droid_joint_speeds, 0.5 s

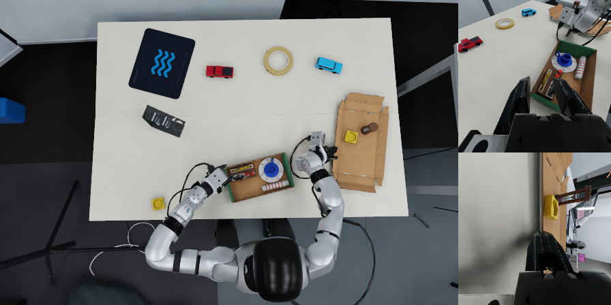R joints -68 -34 69 49 90 50 -70, 354 -299 19, 31 -80 -52, -11 -57 81, 3. L joints -42 94 -53 -28 -74 8 -10, 280 113 119, 53 -66 -53, -78 -63 0, 36. Camera 224 109 1222, 11 0 -99, -4 -100 0

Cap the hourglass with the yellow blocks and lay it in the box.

[0.32, -0.46, -0.02, -1.05, 0.05, -0.06, -0.30, 1.00, 0.00, 0.00, 0.00, 0.00, 0.00, 0.00, 0.00, 0.56]
